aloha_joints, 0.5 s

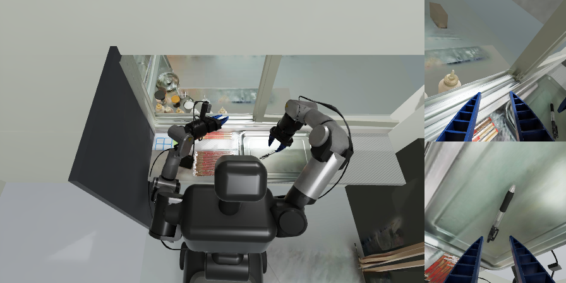R joints 49 -158 -33 -83 20 -66 138, 377 -245 71, -17 21 -96, -71 -70 -3, 39. L joints -35 20 -3 -110 -128 -66 -99, 518 11 141, 61 -71 -34, -55 -69 47, 42. Camera -187 36 1195, 47 3 -88, 2 -100 -2
[-0.616, 0.348, -0.058, -1.916, -2.241, -1.155, -1.735, 0.42, 0.847, -2.755, -0.573, -1.441, 0.347, -1.146, 2.407, 0.38]

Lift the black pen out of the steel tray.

[-0.644, 0.369, -0.094, -1.868, -2.175, -1.116, -1.737, 0.39, 0.920, -2.785, -0.590, -1.395, 0.315, -1.155, 2.401, 0.38]
